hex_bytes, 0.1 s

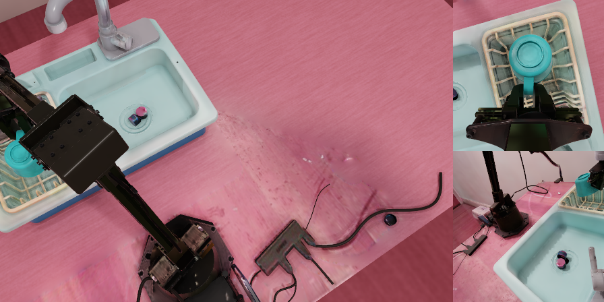R -340 589 308, 10 96 -27, -96 2 -30, 12. Camera 723, 0 91 41, 100 0 0

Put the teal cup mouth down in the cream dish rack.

7F680182B800800800FFF
